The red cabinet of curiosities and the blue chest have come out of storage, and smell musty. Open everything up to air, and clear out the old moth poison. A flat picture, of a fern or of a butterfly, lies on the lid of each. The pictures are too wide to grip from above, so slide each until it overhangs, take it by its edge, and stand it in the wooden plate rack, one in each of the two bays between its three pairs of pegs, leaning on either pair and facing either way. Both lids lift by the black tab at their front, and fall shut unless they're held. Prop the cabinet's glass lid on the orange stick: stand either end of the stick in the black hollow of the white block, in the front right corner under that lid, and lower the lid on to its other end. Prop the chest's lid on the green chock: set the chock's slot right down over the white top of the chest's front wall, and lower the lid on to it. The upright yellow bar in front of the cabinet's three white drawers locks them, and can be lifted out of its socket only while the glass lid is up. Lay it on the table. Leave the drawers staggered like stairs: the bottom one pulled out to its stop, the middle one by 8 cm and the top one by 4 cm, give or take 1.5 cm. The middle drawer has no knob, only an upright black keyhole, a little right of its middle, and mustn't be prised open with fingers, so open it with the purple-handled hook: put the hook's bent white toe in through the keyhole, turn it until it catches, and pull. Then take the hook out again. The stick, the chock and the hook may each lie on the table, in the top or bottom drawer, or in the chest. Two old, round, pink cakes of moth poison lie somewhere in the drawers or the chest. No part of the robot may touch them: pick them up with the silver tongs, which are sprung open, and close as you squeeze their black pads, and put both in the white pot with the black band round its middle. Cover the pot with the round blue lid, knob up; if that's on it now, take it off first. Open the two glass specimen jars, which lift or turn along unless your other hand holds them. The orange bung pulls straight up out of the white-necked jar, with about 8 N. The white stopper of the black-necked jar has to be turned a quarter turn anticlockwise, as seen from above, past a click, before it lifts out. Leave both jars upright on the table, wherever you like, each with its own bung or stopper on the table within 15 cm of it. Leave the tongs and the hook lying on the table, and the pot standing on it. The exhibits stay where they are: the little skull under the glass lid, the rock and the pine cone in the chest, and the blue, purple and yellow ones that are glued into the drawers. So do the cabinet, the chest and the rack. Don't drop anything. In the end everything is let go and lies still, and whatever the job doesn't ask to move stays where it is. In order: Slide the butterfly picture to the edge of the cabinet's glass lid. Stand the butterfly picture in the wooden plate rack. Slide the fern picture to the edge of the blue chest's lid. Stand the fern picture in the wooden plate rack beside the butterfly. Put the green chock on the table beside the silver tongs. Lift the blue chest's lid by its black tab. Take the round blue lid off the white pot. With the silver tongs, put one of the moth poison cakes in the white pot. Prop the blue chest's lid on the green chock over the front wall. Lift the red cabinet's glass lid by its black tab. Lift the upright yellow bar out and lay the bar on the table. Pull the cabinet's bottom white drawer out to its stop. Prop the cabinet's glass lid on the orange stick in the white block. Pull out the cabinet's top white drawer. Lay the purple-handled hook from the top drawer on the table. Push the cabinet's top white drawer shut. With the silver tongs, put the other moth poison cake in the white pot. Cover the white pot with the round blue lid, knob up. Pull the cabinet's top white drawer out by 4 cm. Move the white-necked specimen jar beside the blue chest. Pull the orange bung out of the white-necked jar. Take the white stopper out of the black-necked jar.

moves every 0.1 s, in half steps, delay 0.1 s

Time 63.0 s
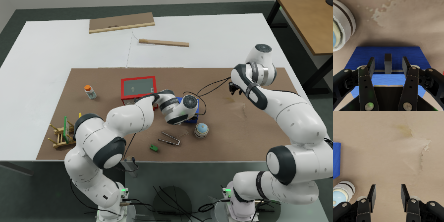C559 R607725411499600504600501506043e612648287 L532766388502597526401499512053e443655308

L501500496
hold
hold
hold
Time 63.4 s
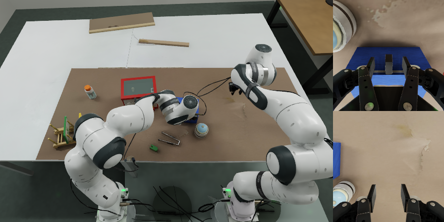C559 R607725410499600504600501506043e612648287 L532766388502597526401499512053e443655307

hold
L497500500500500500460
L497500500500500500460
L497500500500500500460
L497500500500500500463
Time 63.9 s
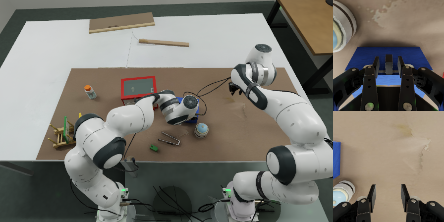C559 R607725410499600504600501506043e612648287 L532766388502597526401499512022e443655307

L497500500500500500478
L499500499501500499486
L499500499500500497486
L499500499500500497486
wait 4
L499484499497502500490
L497468500494502500490
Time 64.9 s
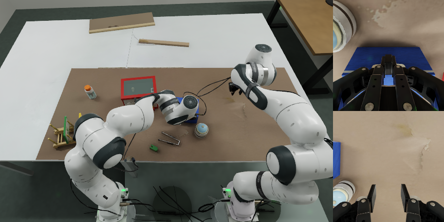C559 R607725410499600504600501505043e612648287 L532766388502597526401499512013e442655307

L499456501492502500490
L499444504490502502490
L500438506490504505490
L502436510489504506490
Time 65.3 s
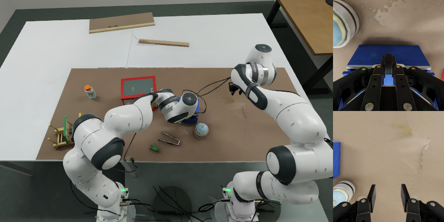C559 R607725410499600504600501505043e612648287 L532761388504597523401501511013e442654306

L504436514488504505490
L505438518488504505490
L508440521488506505490
L508442524488506505490
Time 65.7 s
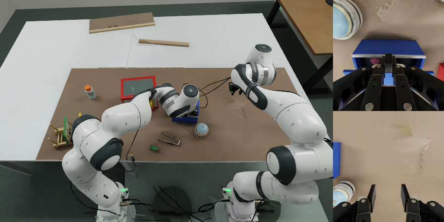C559 R607725410499600504600501505043e612648287 L532753390503598519401501511013e441654306

L510444528486506504490
L511448529486504504490
L514452532486504504490
L517454535485506505490
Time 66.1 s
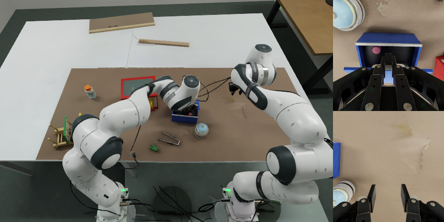C559 R607725410499600504600501505043e612648287 L532744394503599516401501510013e441655308

L519456539483506504490
L519456542483506504490
L521458546485506502490
L521460549485506502490
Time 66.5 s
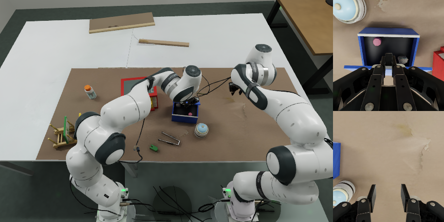C559 R607725410499600504600501505043e612648287 L533738399501599511401500510013e443657312

L521462551486506501490
L522464553486506501490
L515468552487504502490
L508470551487504502490
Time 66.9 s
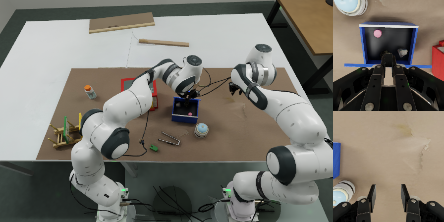C559 R607725410499600504600501505043e612648287 L534733405501600507401500510013e446661318

L506478538490504502490
L504486525492504500490
L504492514493504502490
L503496508494504500490
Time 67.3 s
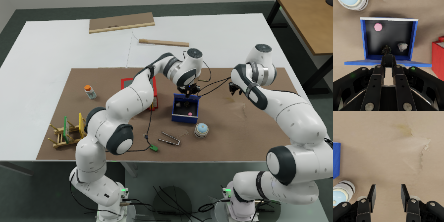C559 R607725410499600504600501505043e612648287 L534731409501600506400500510013e448664321

L502496507494504500490
L503496506494504500490
L502496504496504502490
L502498504
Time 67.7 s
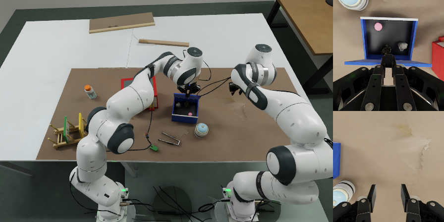C559 R607725410499600504600500505043e612648287 L534730409501600504401500511013e449664323

hold
hold
hold
hold
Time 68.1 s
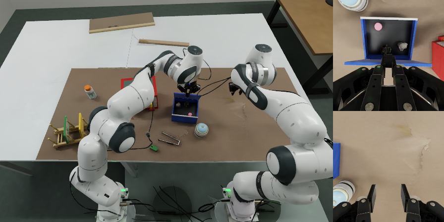C559 R607725410499600504600500506043e612648287 L534730410500600503401500511013e449665324

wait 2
R484510485500508500490
R469520472501514501490
R444534449501520501491
R423546433503526503500
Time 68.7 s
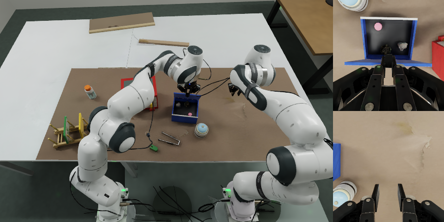C559 R604727408500600503600500500033e612648285 L534730410500600503401500512013e449665324

R408552425506530503500
R401556421504532504500
R398558419506534505500
R395560419505536507500
